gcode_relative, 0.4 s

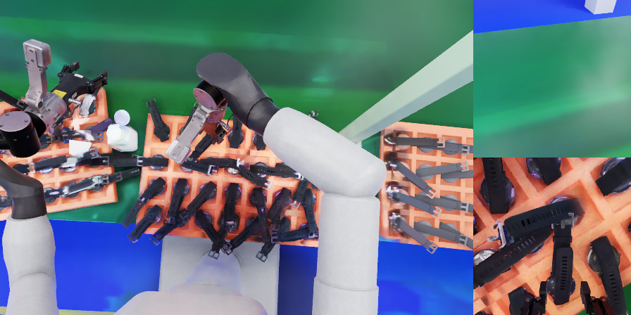R 429 15 74, -20 14 -97, 57 82 0, 40. L 566 314 148, 77 -24 -59, -28 -96 3, 71. Camera 244 -70 1010, 13 1 -99, 3 -100 0

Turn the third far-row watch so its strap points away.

T1 G91 G1 X-0.2 Y1.6 Z-10.2 A0.0 B0.0 C0.0 S40.0
